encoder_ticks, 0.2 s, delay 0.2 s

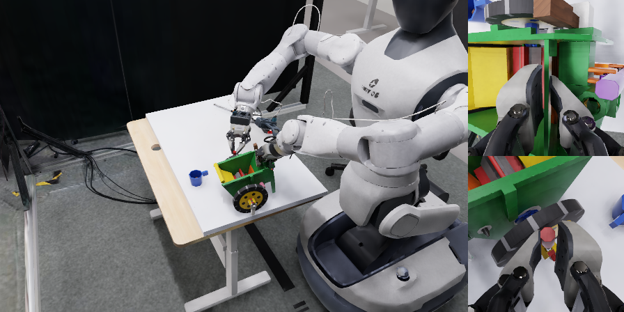R joints -55 -5 28 -104 -26 -26 9, 434 -273 124, 53 64 -55, 78 -63 1, 11. L joints 1 -85 21 -90 25 -1 -30, 391 -173 147, 25 -59 -77, -93 8 -36, 4. Camera 880 695 971, -32 -71 -63, -91 41 0
1419,1988,2367,867,1748,1751,2153,11,2059,1078,2291,1021,2330,2042,1712,4

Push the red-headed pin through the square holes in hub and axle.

1411,1988,2362,873,1732,1752,2124,0,2059,1078,2291,1021,2330,2042,1712,0
